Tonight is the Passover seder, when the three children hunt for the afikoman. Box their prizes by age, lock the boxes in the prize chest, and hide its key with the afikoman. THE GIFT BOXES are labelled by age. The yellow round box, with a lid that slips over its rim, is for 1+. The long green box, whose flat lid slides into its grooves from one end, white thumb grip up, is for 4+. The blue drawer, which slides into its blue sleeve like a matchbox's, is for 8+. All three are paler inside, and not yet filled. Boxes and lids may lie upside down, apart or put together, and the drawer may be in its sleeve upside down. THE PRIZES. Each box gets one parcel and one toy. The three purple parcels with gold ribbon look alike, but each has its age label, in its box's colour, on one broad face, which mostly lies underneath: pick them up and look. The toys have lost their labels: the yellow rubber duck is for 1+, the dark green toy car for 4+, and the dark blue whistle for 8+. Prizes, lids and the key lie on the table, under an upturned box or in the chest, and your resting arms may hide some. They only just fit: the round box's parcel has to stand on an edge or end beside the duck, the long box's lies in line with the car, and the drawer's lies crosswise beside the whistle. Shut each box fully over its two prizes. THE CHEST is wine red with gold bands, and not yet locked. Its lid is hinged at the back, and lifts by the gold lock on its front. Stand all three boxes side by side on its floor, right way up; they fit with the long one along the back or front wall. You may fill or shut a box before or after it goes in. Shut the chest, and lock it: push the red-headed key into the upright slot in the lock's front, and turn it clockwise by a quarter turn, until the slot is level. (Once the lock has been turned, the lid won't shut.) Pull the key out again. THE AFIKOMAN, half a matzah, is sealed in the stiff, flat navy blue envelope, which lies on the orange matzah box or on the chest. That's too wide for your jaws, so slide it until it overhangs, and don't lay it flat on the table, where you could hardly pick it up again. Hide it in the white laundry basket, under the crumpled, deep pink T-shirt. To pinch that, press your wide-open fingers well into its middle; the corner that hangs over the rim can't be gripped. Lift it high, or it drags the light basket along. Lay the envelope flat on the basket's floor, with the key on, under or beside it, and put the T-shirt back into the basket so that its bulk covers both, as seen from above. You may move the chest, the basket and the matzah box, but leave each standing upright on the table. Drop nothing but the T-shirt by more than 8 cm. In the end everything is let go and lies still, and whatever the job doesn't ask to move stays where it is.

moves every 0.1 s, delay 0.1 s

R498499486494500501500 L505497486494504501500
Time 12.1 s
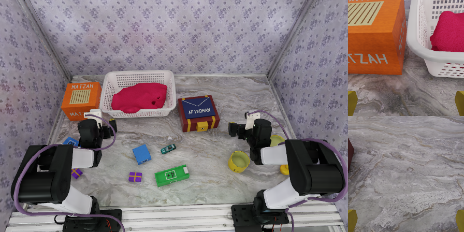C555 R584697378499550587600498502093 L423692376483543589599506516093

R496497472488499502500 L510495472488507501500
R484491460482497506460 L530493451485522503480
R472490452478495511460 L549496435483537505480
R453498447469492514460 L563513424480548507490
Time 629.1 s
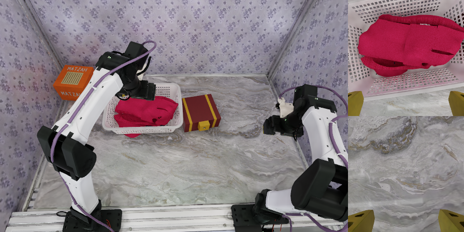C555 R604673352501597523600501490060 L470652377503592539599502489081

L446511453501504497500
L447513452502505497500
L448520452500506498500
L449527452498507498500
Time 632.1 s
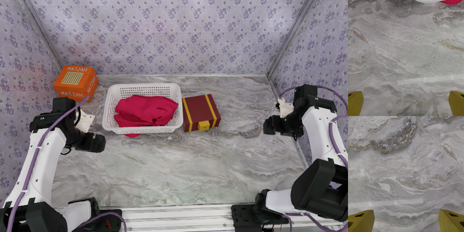C555 R604673352501597523600501490060 L427674337503597526599500489081

done
